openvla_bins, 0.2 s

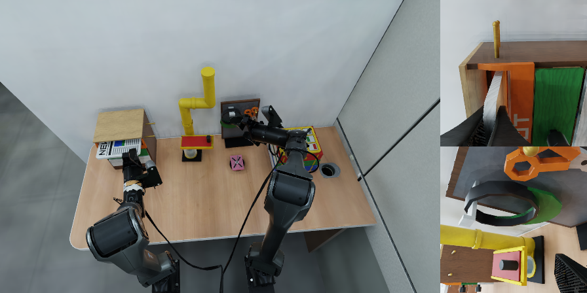R 73 -69 913, -72 -25 65, 51 44 74, 99. L -303 21 878, -21 -77 60, 3 61 79, 8. Camera 916, -2 -55 -83

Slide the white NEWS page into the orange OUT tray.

128 128 128 128 128 128 254 127 124 132 128 128 128 0
